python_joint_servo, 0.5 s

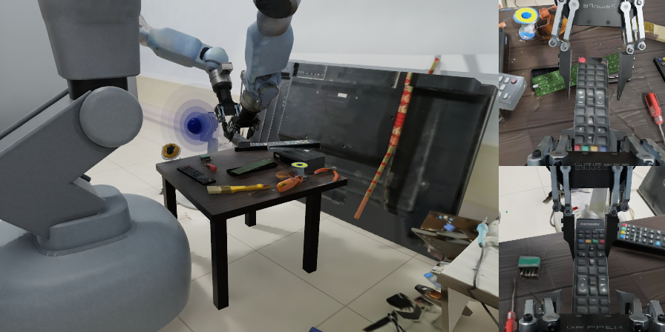R joints 11 55 -84 88 57 -13 -14, 435 41 90, 10 63 -77, 99 -16 0, 60. L joints 11 -46 43 -77 -16 7 59, 446 93 91, -9 -58 -81, -99 15 0, 38. Camera -199 -1060 448, 49 80 -34, 85 -52 0
right.servo_j([0.197, 0.967, -1.458, 1.531, 1.003, -0.236, -0.251])
right.gripper.move(0.060)
left.servo_j([0.187, -0.811, 0.748, -1.340, -0.274, 0.131, 1.037])
left.gripper.move(0.038)

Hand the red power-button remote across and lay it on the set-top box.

right.servo_j([0.193, 0.975, -1.458, 1.520, 1.000, -0.233, -0.247])
right.gripper.move(0.024)
left.servo_j([0.186, -0.811, 0.748, -1.340, -0.274, 0.131, 1.038])
left.gripper.move(0.024)
